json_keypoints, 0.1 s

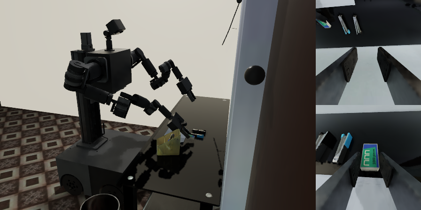R 560 -8 43, 71 9 -69, 9 -100 -4, 30. L 541 198 230, 57 -1 -82, 2 100 0, 34. Camera 850 -1415 775, -32 88 -34, 94 34 0
{"right": {"points": [474.7, -19.3, 126.3, 558.0, 16.8, 43.9, 562.6, -33.0, 41.9]}, "left": {"points": [473.0, 199.3, 328.4, 541.6, 225.4, 229.8, 540.5, 171.4, 229.5]}}

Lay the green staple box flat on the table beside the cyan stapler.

{"right": {"points": [478.0, -19.6, 124.4, 561.4, 16.2, 42.3, 567.9, -31.1, 42.2]}, "left": {"points": [471.6, 196.5, 324.4, 540.1, 222.5, 225.6, 539.0, 169.1, 225.3]}}
